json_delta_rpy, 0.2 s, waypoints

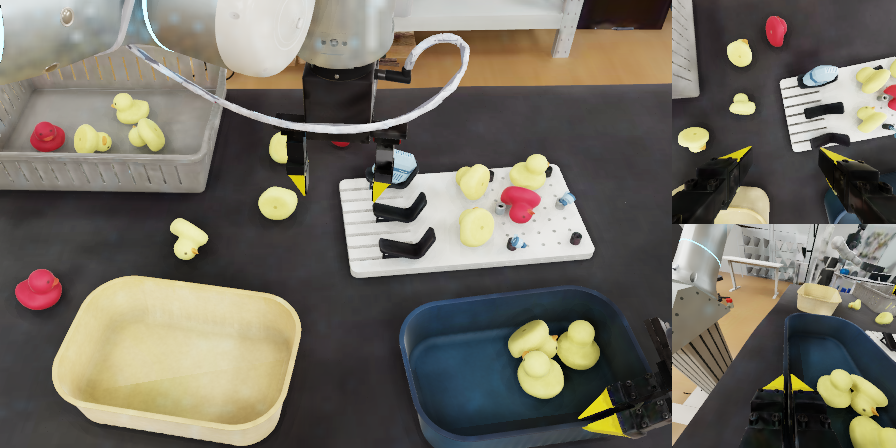R 405 -209 54, -3 77 -64, 99 12 10, 5. L 661 31 118, -1 1 -100, -13 -99 -1, 75. Camera 101 35 683, 67 0 -75, -1 -100 -1

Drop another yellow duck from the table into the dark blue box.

{"right": {"rotation": {"roll": 0.0, "pitch": -0.1, "yaw": 0.0}, "grip": 0.00}, "left": {"position": {"x": 45.5, "y": 53.9, "z": -10.0}, "rotation": {"roll": -0.1, "pitch": 0.1, "yaw": 0.6}, "grip": 0.89}}
